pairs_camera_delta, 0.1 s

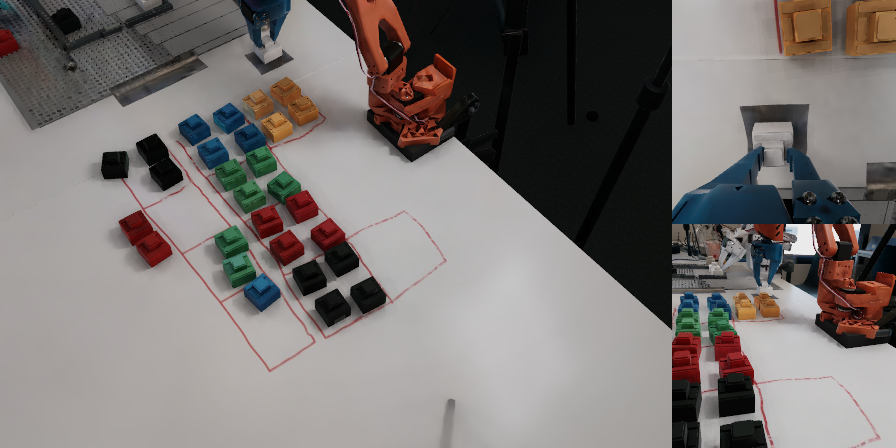R -109 -273 1165, -2 55 84, -83 46 -32, 15. Camera 838, 1 -57 -82

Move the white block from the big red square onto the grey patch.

position x=+1 y=+2 z=+4 rotation rx=-0.3 ry=+0.3 rz=-0.2 grip=-15
